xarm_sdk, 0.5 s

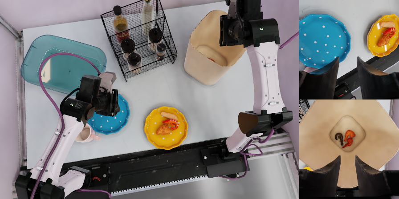R 404 -326 286, 55 -5 -83, -8 -100 1, 30. L 254 126 152, 28 -44 -85, -43 -85 30, 36. Camera 25 17 1046, 26 -4 -97, -17 -99 -1
right.set_servo_cartesian([404.2, -326.0, 286.3, 179.4, -33.6, -4.0])
right.set_gripper_position(295)
left.set_servo_cartesian([254.4, 125.5, 152.4, 160.4, -25.3, -18.2])
left.set_gripper_position(361)

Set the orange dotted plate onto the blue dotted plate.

right.set_servo_cartesian([338.9, -291.8, 325.0, 162.5, -29.4, 38.2])
right.set_gripper_position(302)
left.set_servo_cartesian([211.6, 30.2, 65.3, 145.7, -15.7, -24.5])
left.set_gripper_position(357)
